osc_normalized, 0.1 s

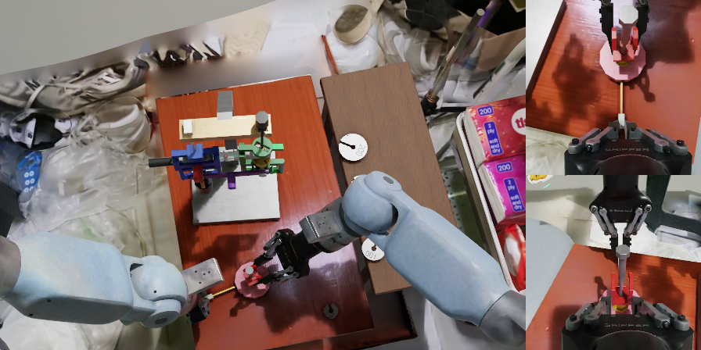R 319 -7 44, -19 68 -71, 96 27 -1, 26. L 295 90 13, 7 -19 -98, -97 -26 -2, 8. Camera 108 6 1352, 30 -4 -95, -13 -99 0

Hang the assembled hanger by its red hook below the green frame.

[0.000, 0.000, 0.000, 0.000, 0.000, 0.000, 1.00, 0.005, -0.014, 0.001, 0.000, 0.000, 0.000, 1.00]
